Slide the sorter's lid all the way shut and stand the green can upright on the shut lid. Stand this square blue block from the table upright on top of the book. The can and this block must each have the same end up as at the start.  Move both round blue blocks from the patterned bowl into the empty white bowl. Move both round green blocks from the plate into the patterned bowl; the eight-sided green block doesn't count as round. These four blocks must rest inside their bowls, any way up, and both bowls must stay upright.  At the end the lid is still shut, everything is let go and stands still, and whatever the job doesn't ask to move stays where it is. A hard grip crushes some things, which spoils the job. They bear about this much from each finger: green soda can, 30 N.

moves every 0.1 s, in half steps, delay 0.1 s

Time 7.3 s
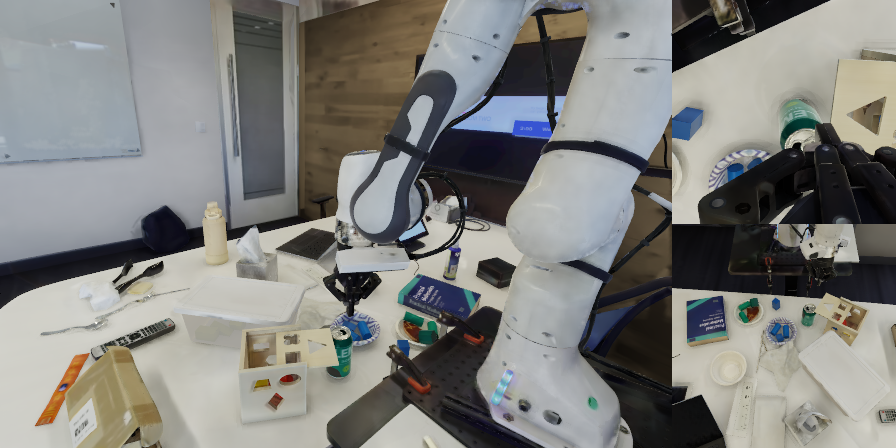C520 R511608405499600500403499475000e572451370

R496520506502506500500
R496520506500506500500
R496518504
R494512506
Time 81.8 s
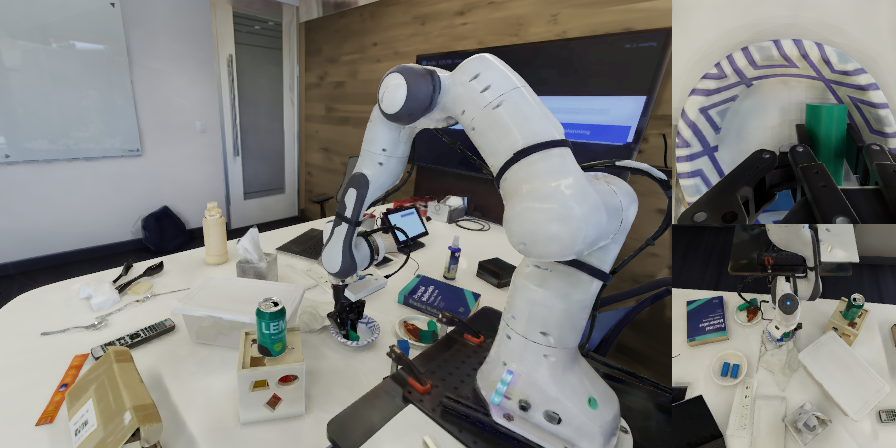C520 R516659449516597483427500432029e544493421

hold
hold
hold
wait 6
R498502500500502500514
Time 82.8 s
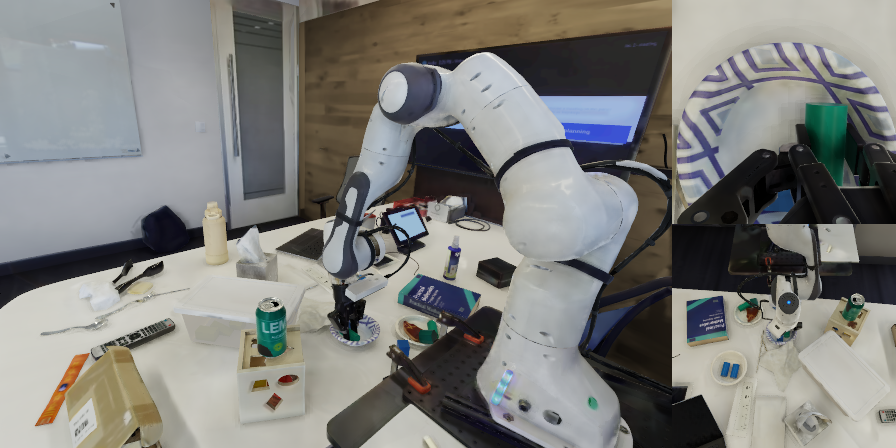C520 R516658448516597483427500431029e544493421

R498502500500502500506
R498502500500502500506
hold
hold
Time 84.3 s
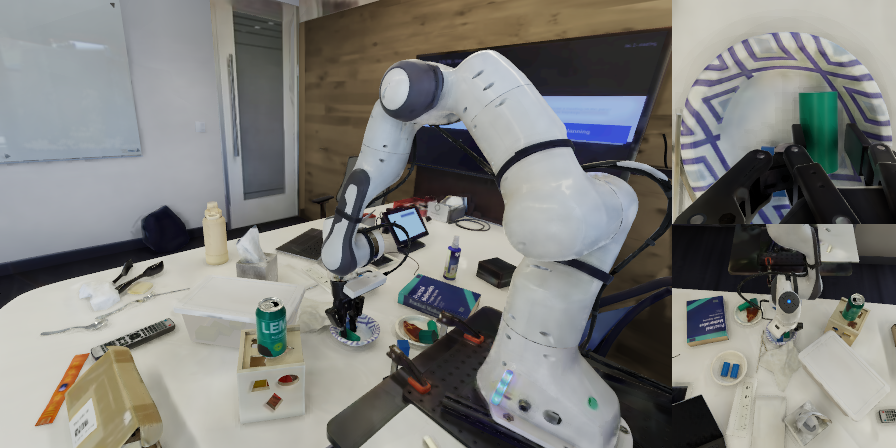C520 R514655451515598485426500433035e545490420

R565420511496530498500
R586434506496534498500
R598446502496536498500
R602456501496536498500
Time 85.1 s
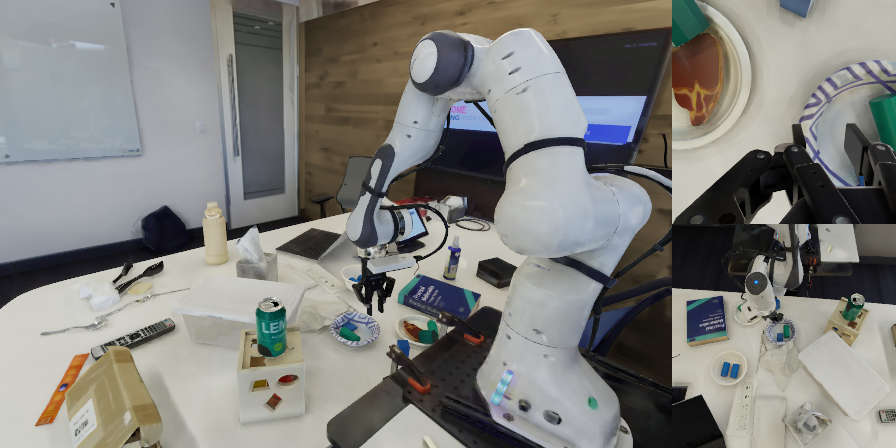C520 R536643458510598481409501459035e559479420

R594472508502536502500
R594474508502536502500
R592476508502536502500
R593476510502536502500
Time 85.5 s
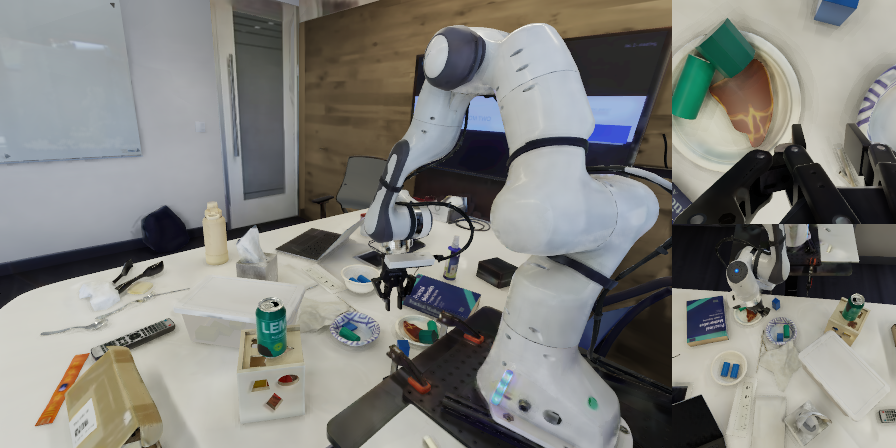C520 R551640462505598480402501478035e567476420

R593476510502536502500
R593478510502536502500
R587478510502534502500
R564482505502524502500
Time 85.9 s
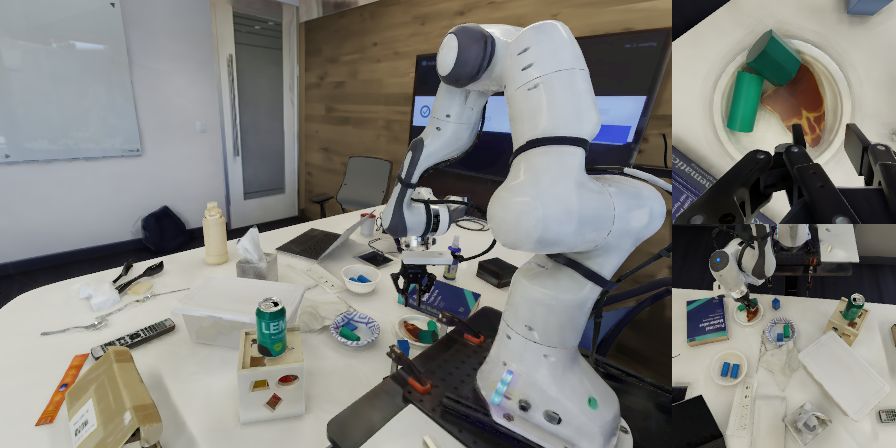C520 R564639464502598480400501495035e573475420

R554484502502520502500
R544484500502516502500
R540486500502516502500
R538486500502514502500
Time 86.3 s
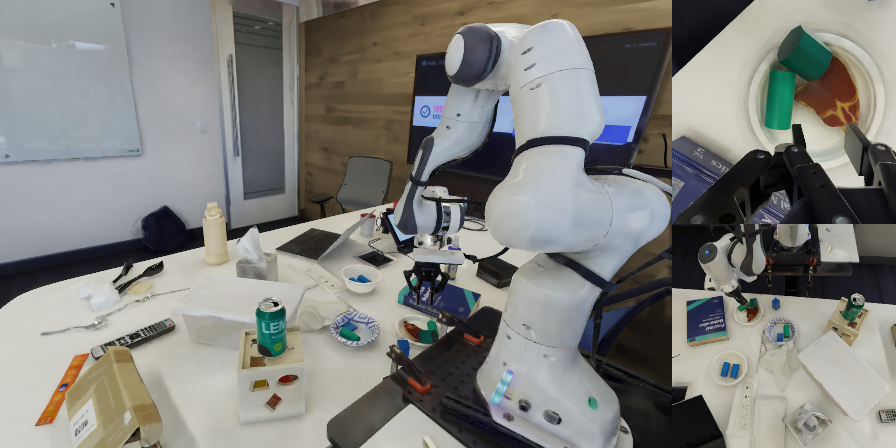C520 R573638466500598481400501507035e577474421

R530486499502512504500
R526486497502510504500
R522486497500508504500
R520486497500506502500
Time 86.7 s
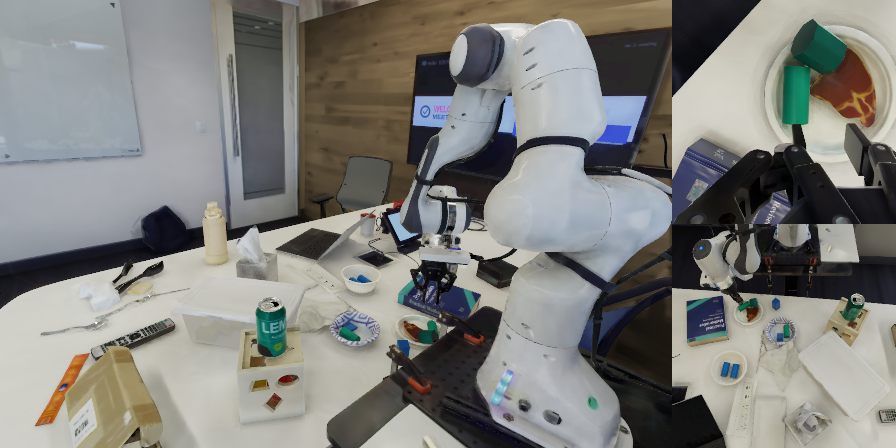C520 R577638467499598481401501513035e579474421

R520488497500506502500
R520488497
R518488497500504502500
R514488495
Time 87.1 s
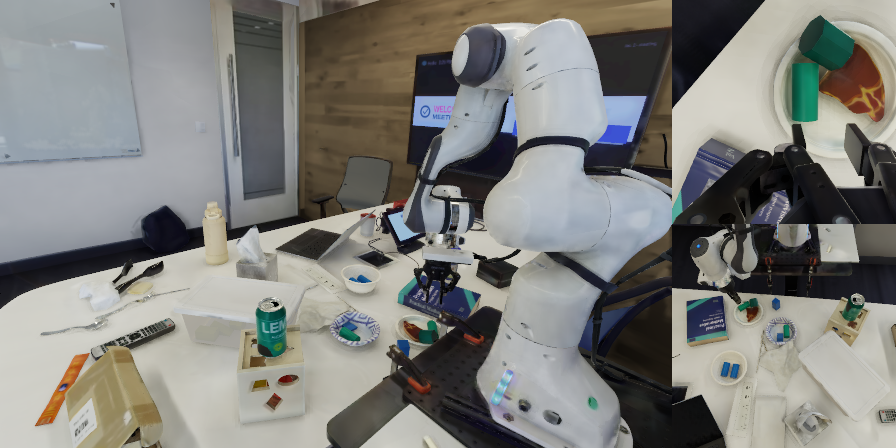C520 R580637468498598482401501516035e580474421

R508488496
R504488496
R502488494
R502488494
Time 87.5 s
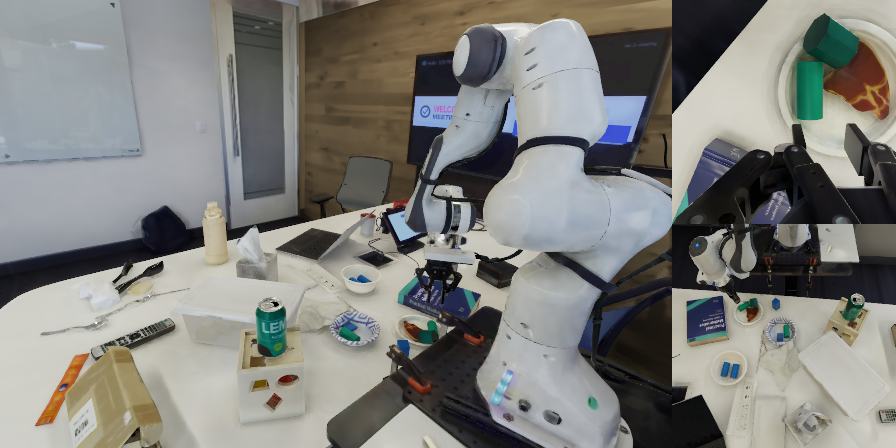C520 R580637468498598482402501518035e581473420

R502490494
R502492492
R502494494
R500496494
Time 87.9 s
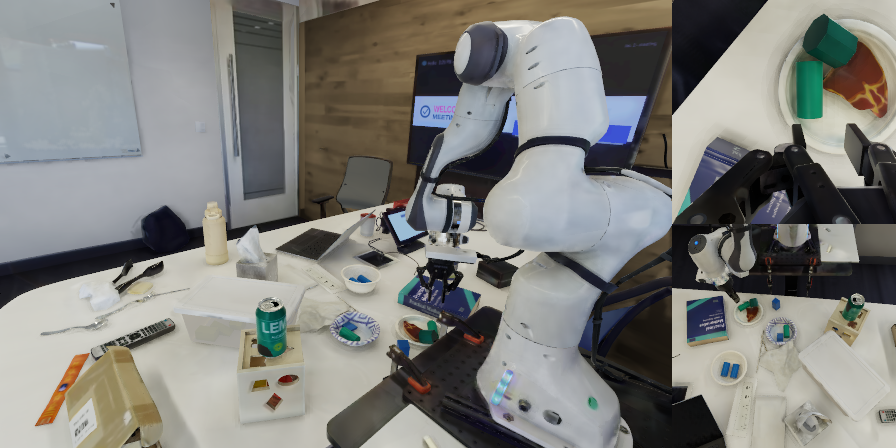C520 R581636468497598482402500518035e581473420

R498498496
hold
hold
hold
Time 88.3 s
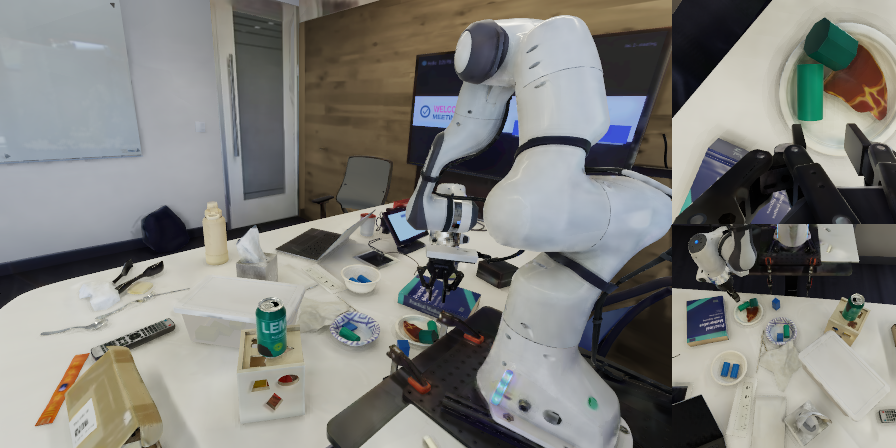C520 R581636467497598482401500517035e581472419

hold
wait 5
R496516500506500496500
R494530496512500491500
R492550492519498485500
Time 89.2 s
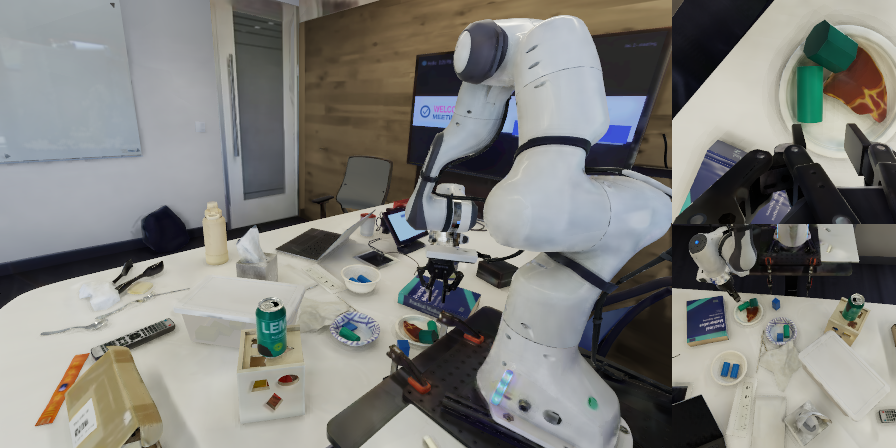C520 R581636467498598482401501516035e580473419

R491568486525498479500
R491584482527498477500
R495588484525498477500
R500570490519500483500
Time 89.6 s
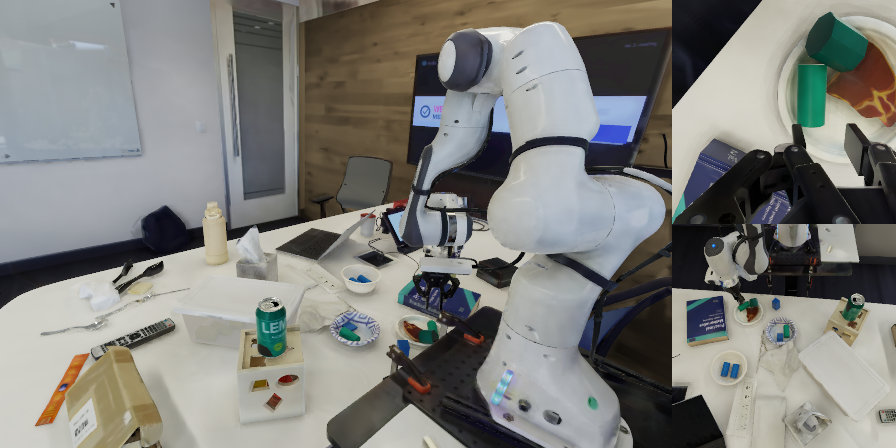C520 R579644465507600493401508515035e572477422

R506564498514500489500
R510554504510502494500
R512550507508502498500
R509546512506502498500
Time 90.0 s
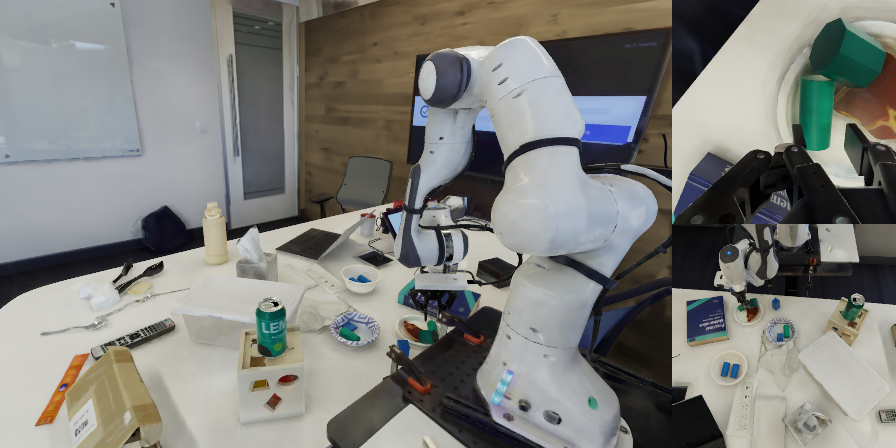C520 R579651463512599497402512515035e566483426

R505544512
R501538512
R501536512506504502500
R500536510506504502500
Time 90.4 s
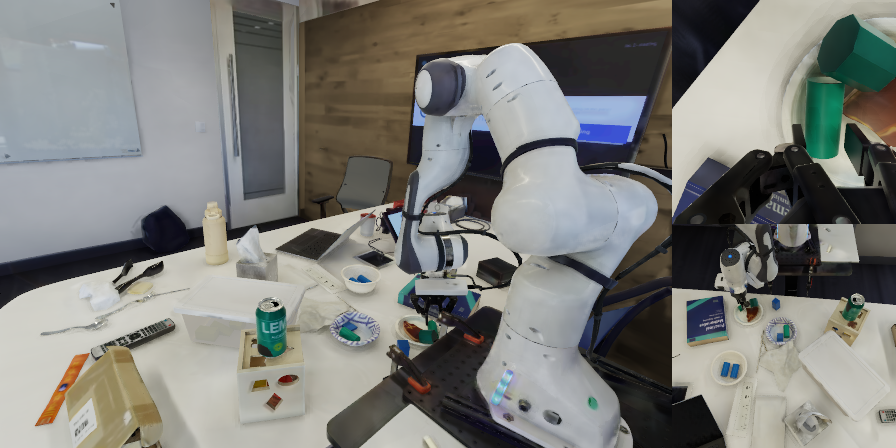C520 R580654463513599497402513514035e565486428

R498538510506504502500
R496540508
R494534508
R492530506
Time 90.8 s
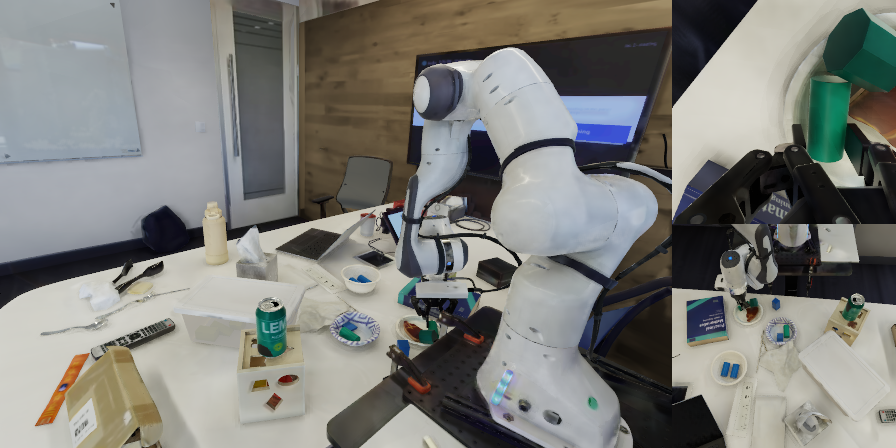C520 R581656463513599497402514515035e565488429

R492524506504502504500
R492522506504502504500
R490520506504502504500
R490520506504502504500
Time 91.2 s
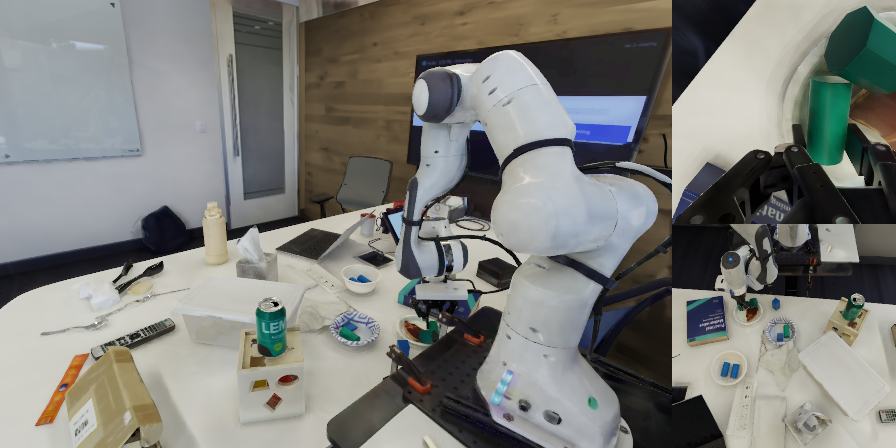C520 R581657463513599497402514515035e565490430

R492518504
R496514504
R498508502
hold
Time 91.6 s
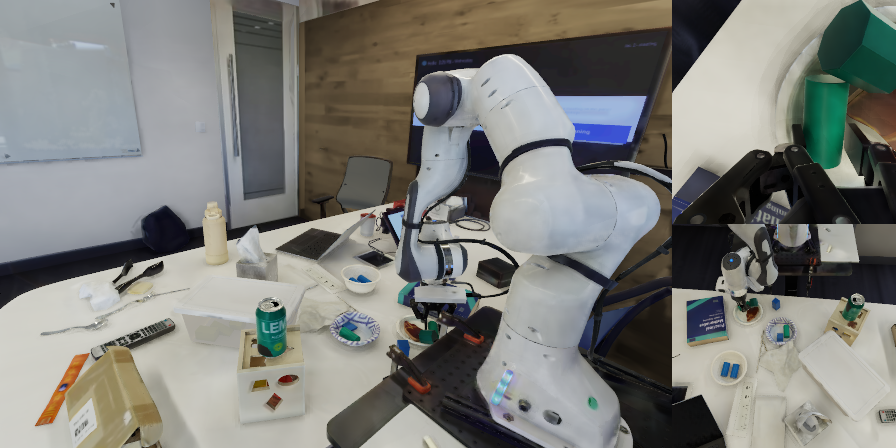C520 R580660464512599499402512516035e566492432

hold
hold
hold
hold
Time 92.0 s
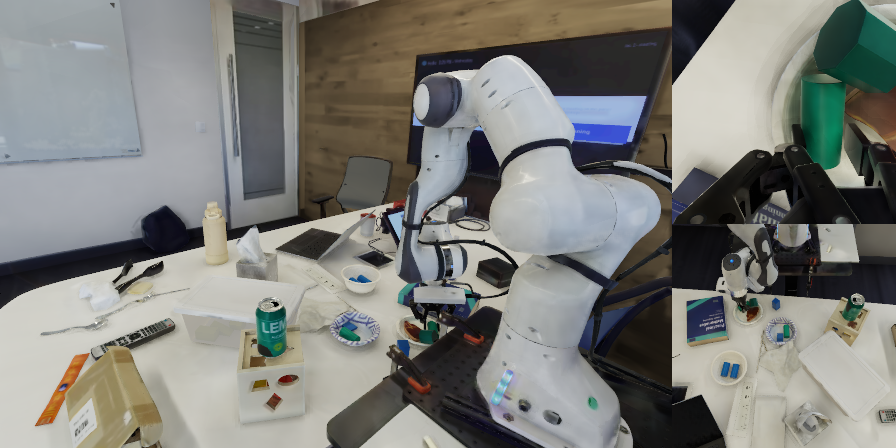C520 R580660464512599499402512516035e566492432

hold
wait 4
R502498500500500500465
R502498500500500500465
R502498500500500500468
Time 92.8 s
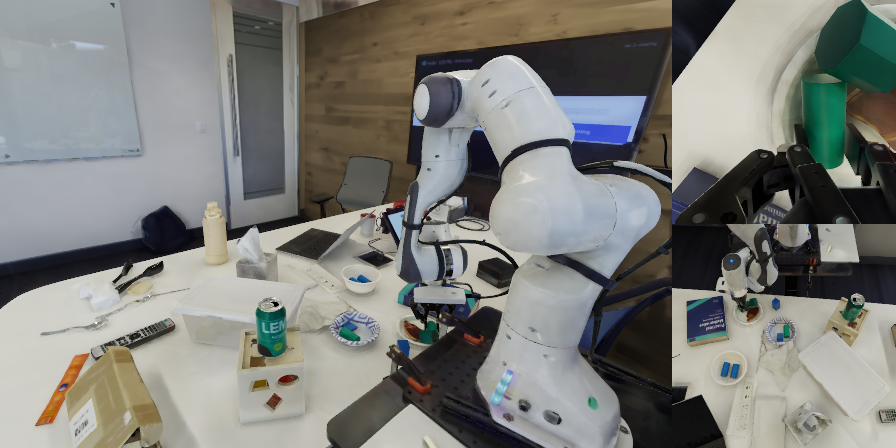C520 R580660464512599499402512516030e566492432

R502498500500500500471
R502498500500500500471
R502498500500500500471
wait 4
R504478502
R508456508
R501434518
R489418523
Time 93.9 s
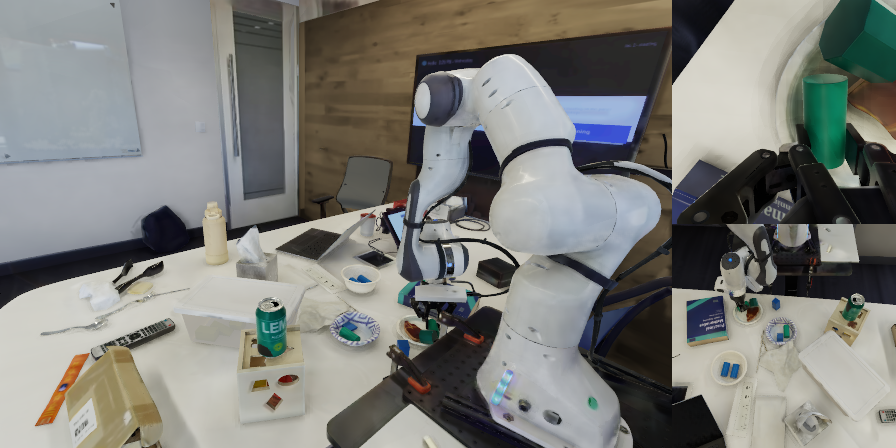C520 R581658466512599500402512516029e567490431

R461420526496500504490
R437430525496498504490
R417444520496498506490
R407460518494500504490
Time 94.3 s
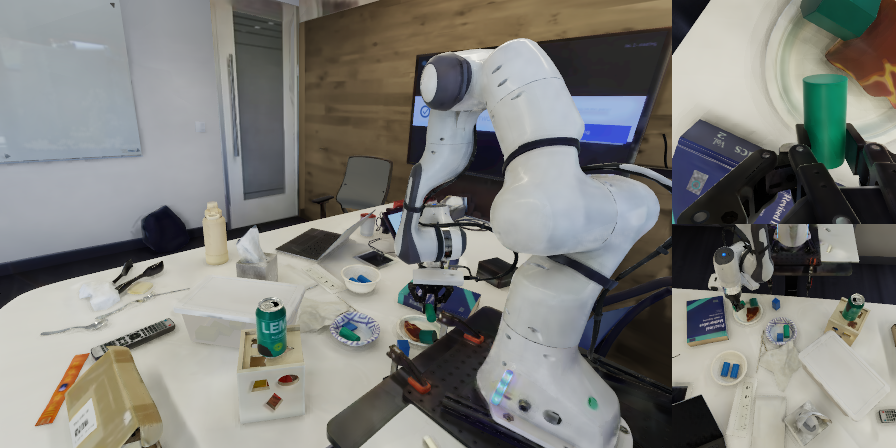C520 R577648472510599501402510516029e567483426

R398472512494502504490
R394478511496502504490
R392484503496502504490
R390488493496504506490
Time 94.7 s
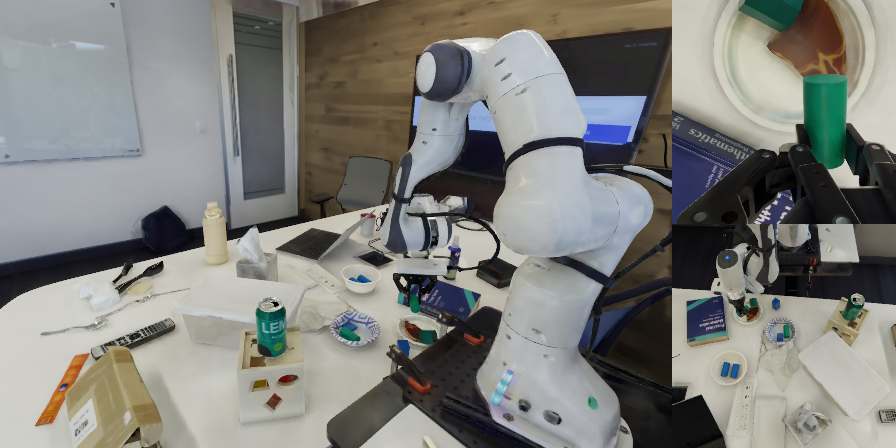C520 R565643475508600501401508515029e563480422

R387492483494504506490
R389494477494504506490
R390496467494504506490
R392498461496504506490
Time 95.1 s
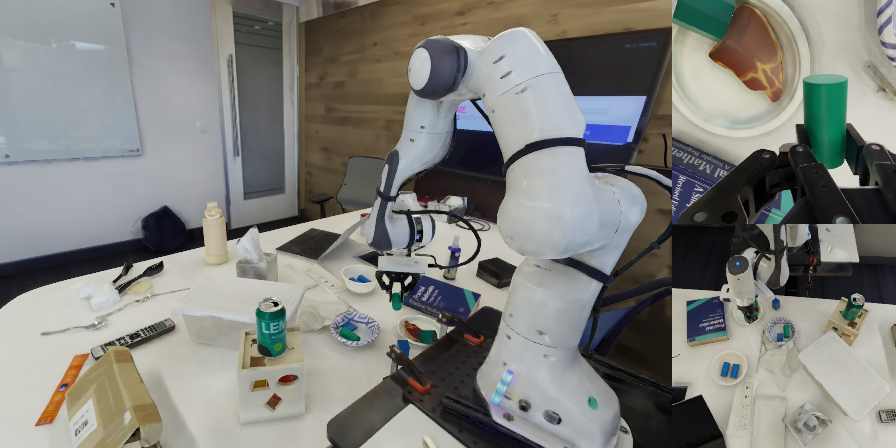C520 R550642475506600501401505514029e557479419

R396504451496504506490
R398508446496504506490
R409518444496504506490
R424526445496504506490
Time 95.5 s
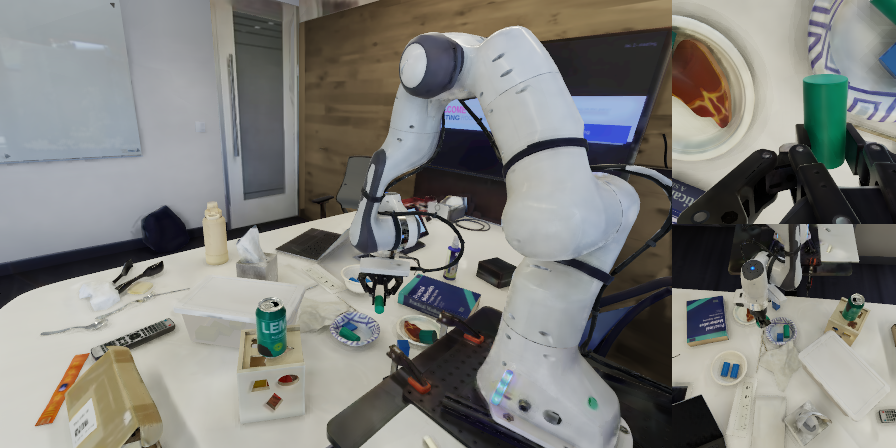C520 R535642468503600501401502514029e552480416

R442530453498504506490
R462540466500506504490
R477544477
R485544483
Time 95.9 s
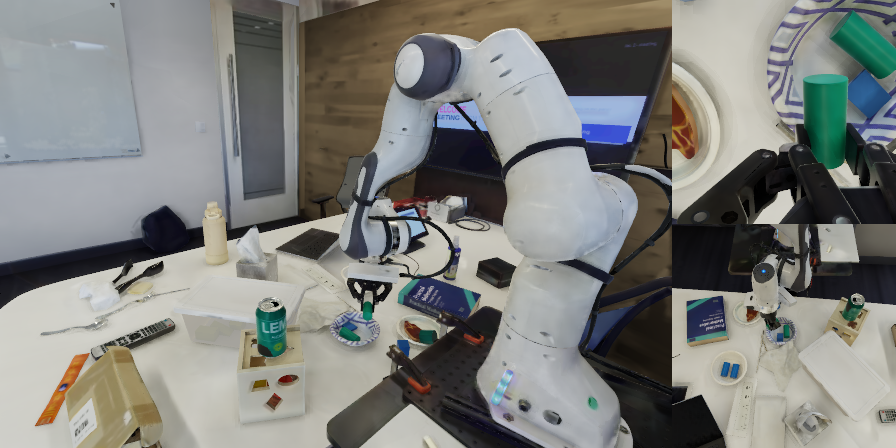C520 R529645464501600500401501515029e550481416

R485542489
R484538491
R480530495
R480530497
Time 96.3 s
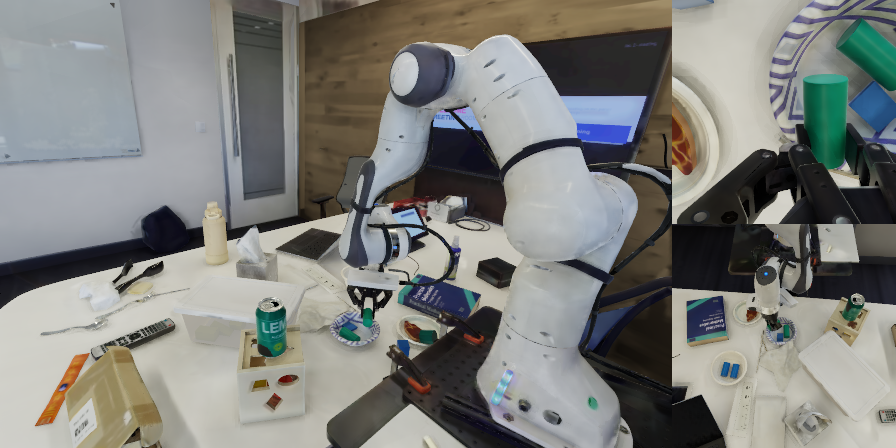C520 R529649462501600500401501515029e548484418

R482530499
R482532499
R484530497
R484526497
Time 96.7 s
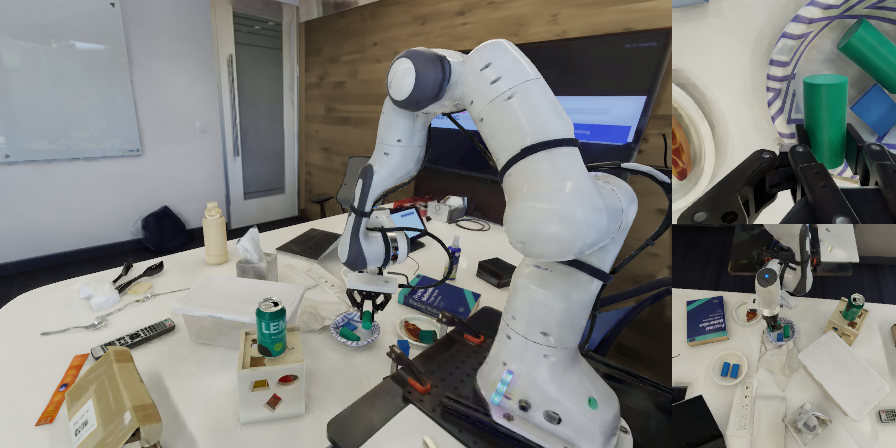C520 R529651462501600500401501515029e547486419

R484520497
R484516497
R484514497
R484514497
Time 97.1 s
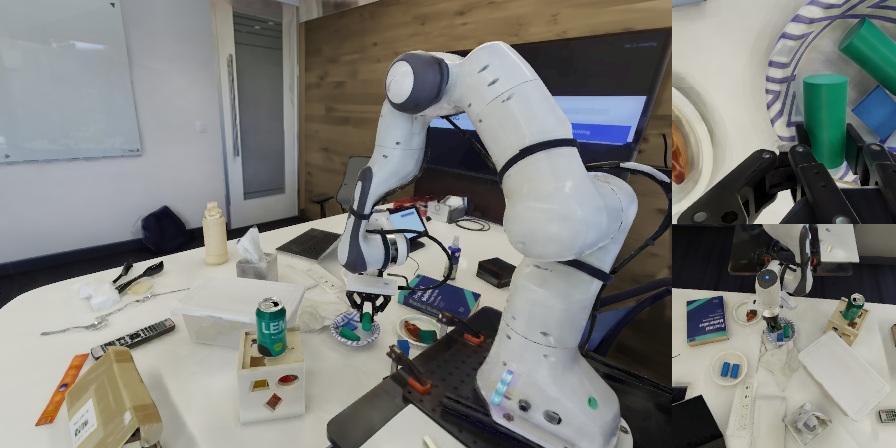C520 R528652462501600500401501516029e547487419

R486514497
R490514496
R496508500
hold
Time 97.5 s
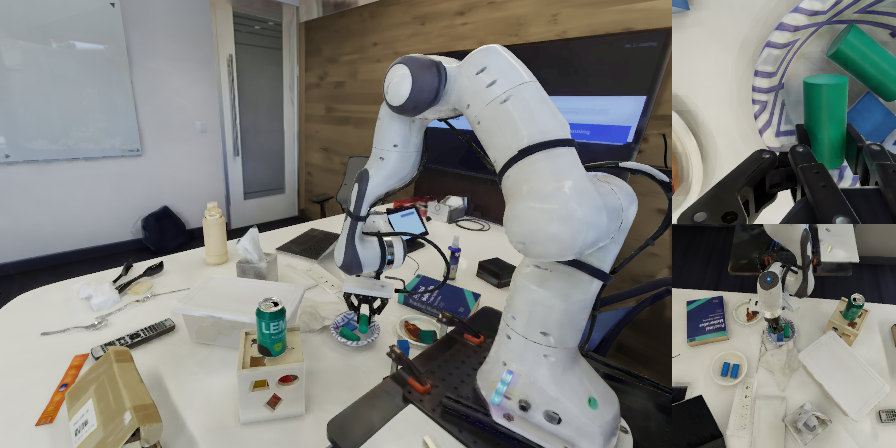C520 R526654461500600500402500518029e546489420

R504496504
R504492504
R504492502
R504494500
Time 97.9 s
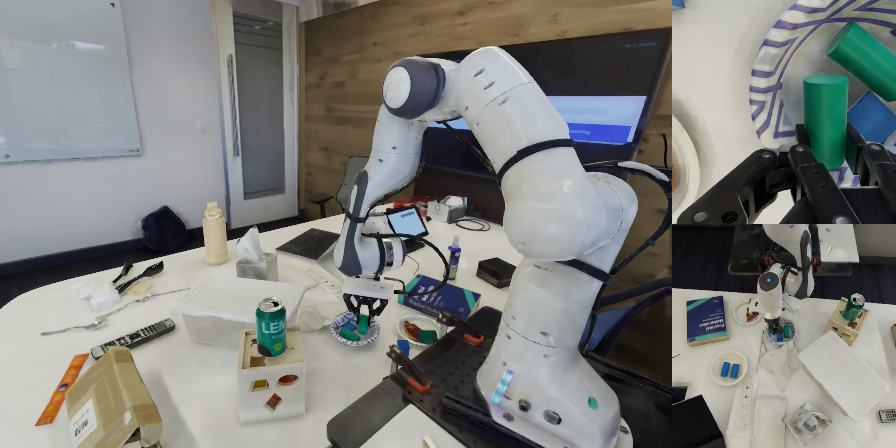C520 R526655462500600500402500517029e546489420

R502494500
R502494498
R502494498
R502494498
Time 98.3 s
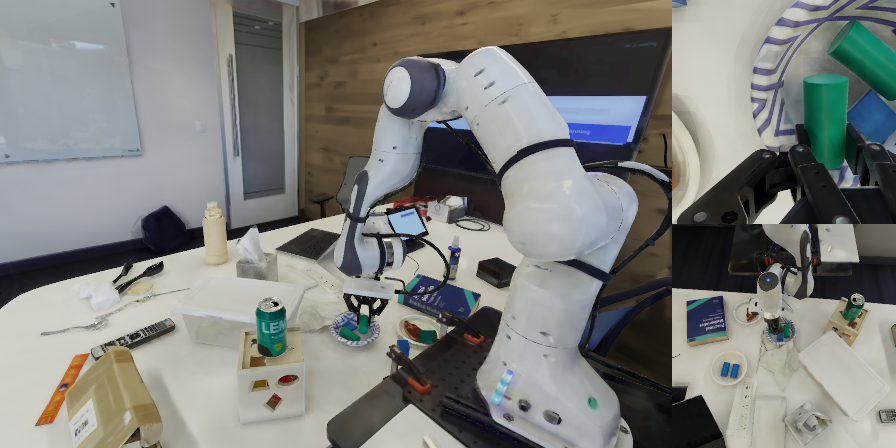C520 R526655462500600500401500517029e546489420

R502494498
R502496496
R504496496
R504498494
R504498494
R504498496
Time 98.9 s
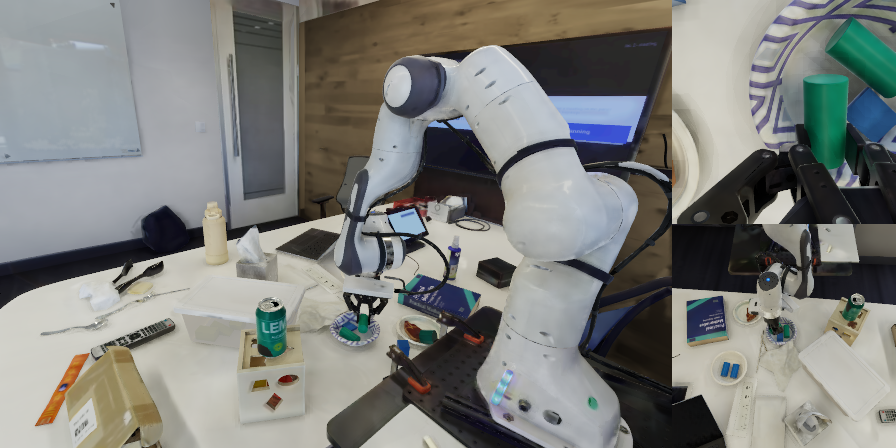C520 R526654462500600500401500517029e546489420

hold
hold
hold
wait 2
R500502498498498500514
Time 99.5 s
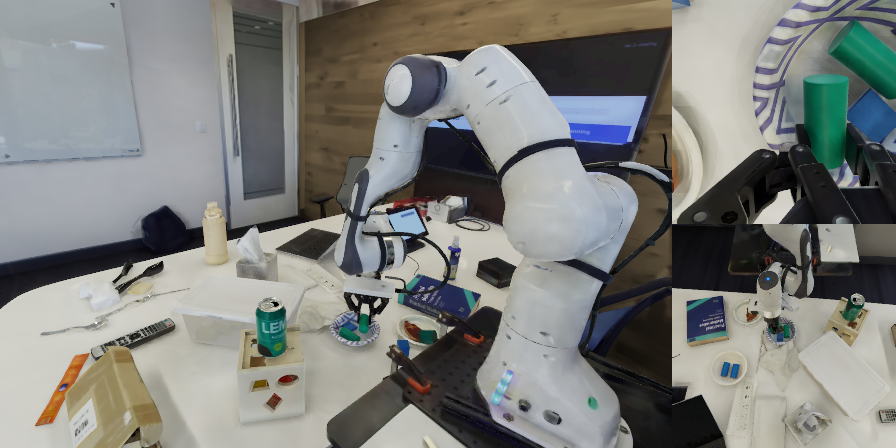C520 R527654462500600500401500517029e546489420

R500502498498498500506
R500502498498500500506
hold
hold
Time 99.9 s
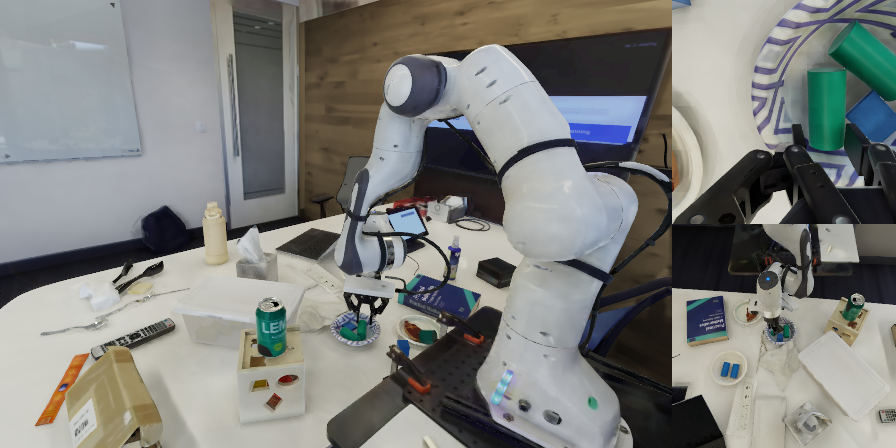C520 R527654462500600500401500516035e546489420

hold
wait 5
R498478502
R496456502
R498438500500508500500
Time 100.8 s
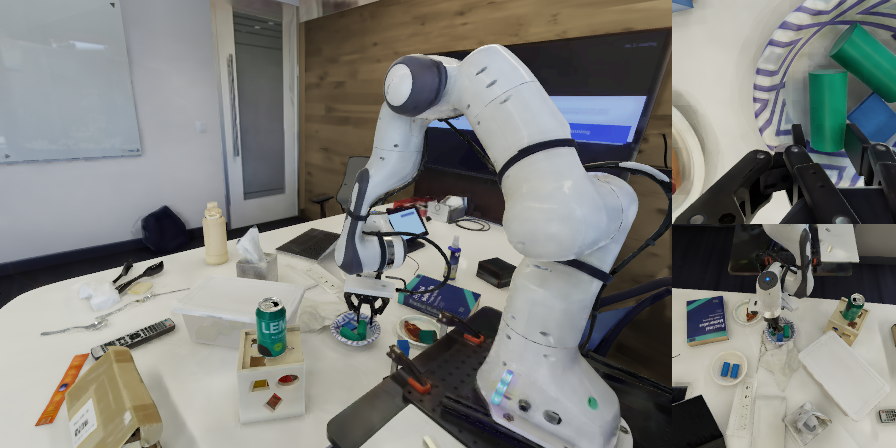C520 R527654462500600499401500517035e547488419

R504426496502516500500
R513430483502532498500
R521436469502544498500
R526448457500552498500
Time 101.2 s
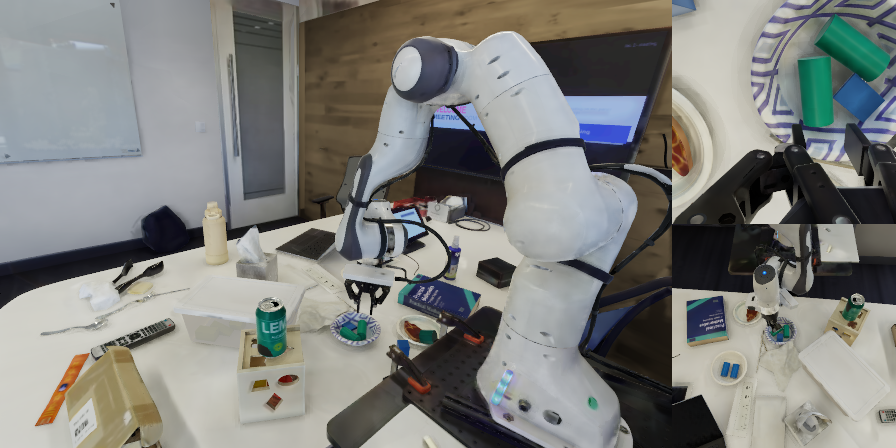C520 R527644463499600499404499528035e549481415

R530456449500556498500
R536464446502556496500
R538468446502558496500
R540472446502558496500
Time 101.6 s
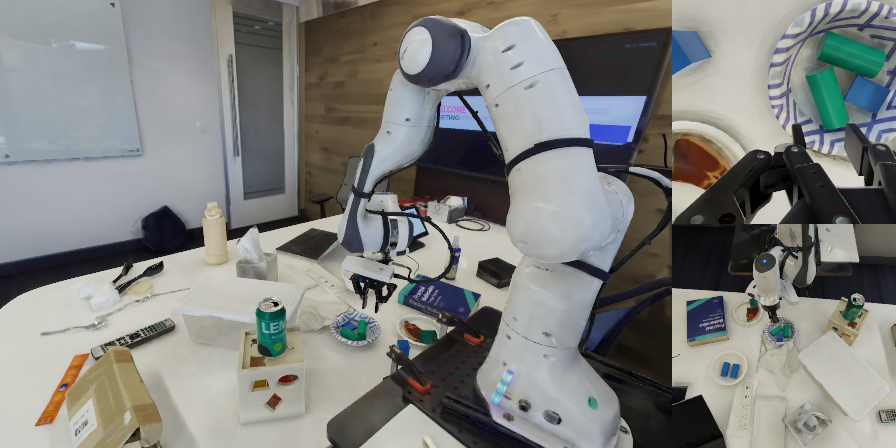C520 R531639457499600499413500549035e550475410

R538474448504558498500
R540476452506558498510
R542476454506558498510
R540478454508558496507
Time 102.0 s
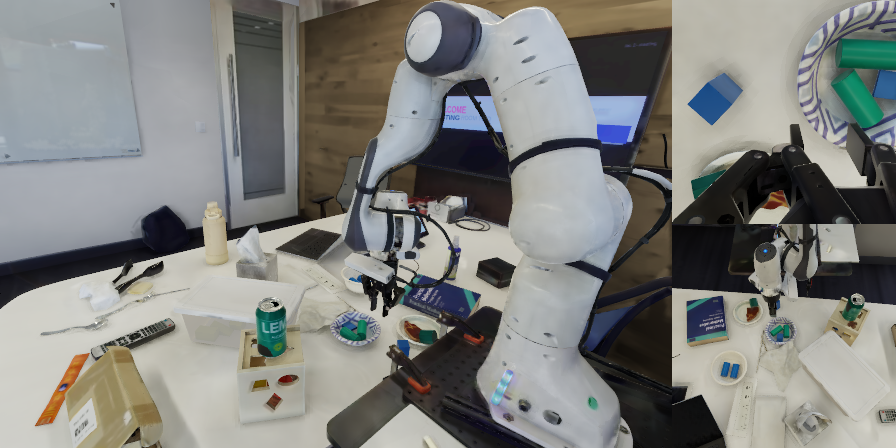C520 R537637450499600497430502571041e551471406

R538480454508558496500
R536482454508556496500
R536482454508556498500
R536484456508556498500
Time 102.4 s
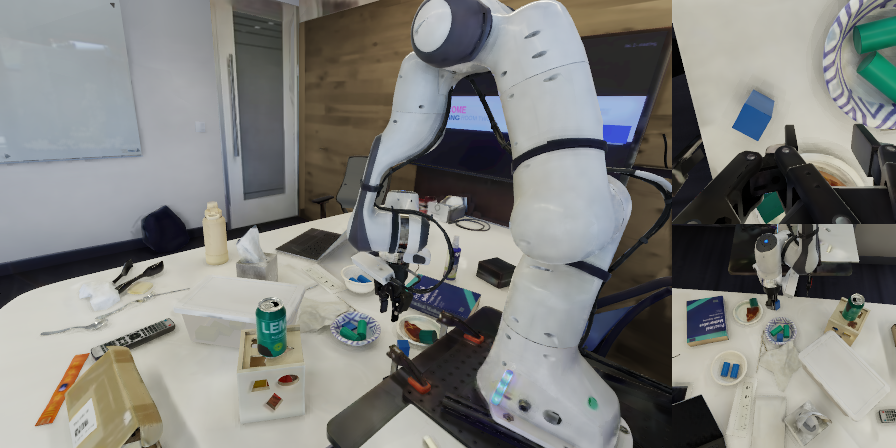C520 R542635443500600497452503588045e553469403

R536484460508552498500
R533486473508542498500
R529486479508536496500
R525488485508532496500
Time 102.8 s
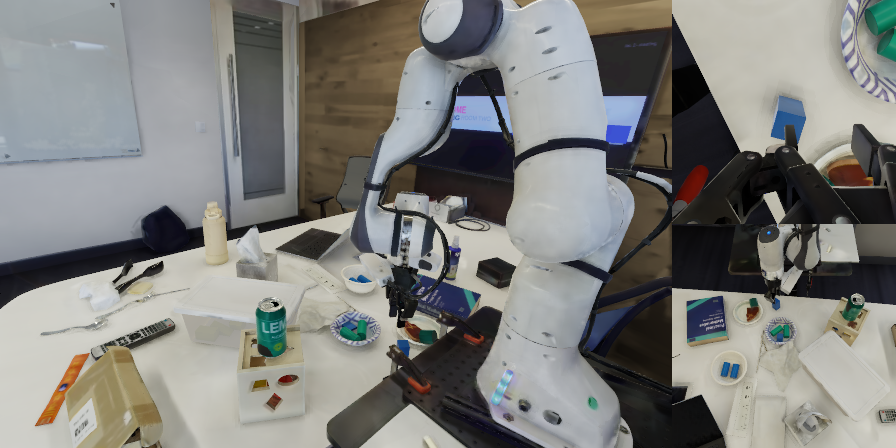C520 R546634436499600497474503596045e555467402

R521488487508528496500
R519490487508526498500
R520490491508522498500
R522490493506520498500e508494498
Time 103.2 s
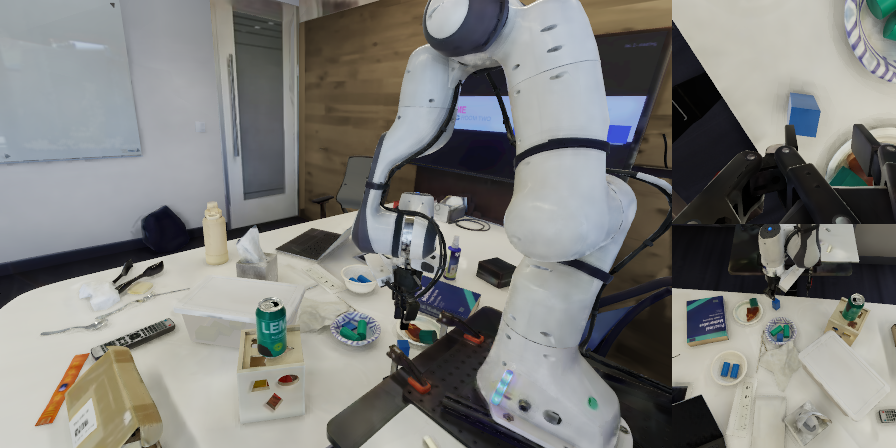C520 R548633433499600497487502599045e557466402

R522490493506520496500e506496496
R518490495506516496500
R512492497506510496500
R510492500506508496500
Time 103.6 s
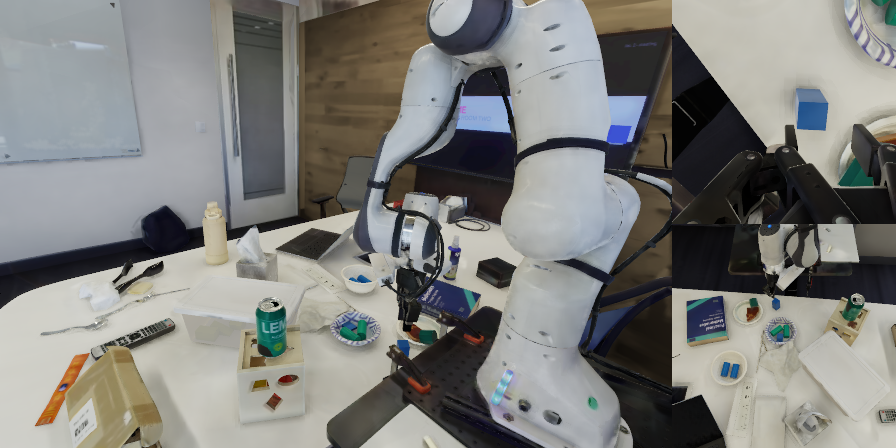C520 R550633431499600497494503600045e558466402

R510492504508506496500
R510492504508504498500
R510492504508504498500
R508494504506504498500e498498496
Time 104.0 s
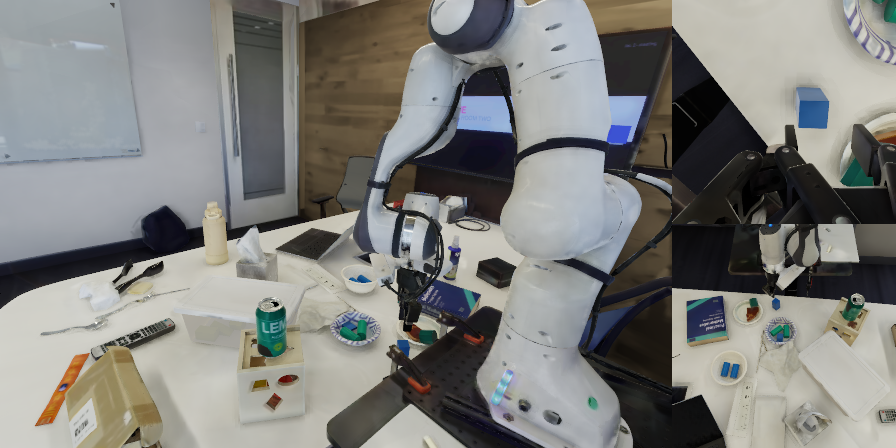C520 R550633431500600499496501600045e558465402

R506496504e494500492
R502498504
R496500506
R498502504
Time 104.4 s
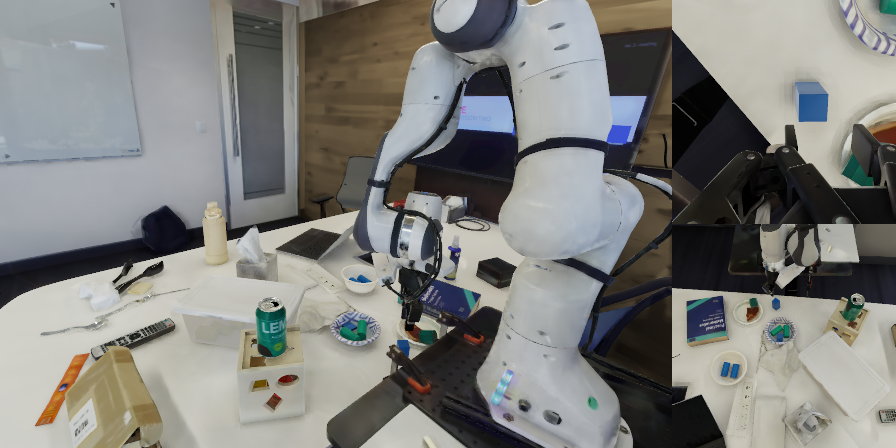C520 R552632431500600500499500600045e559465402

R498502504
R498502504
R498504506
R498504504
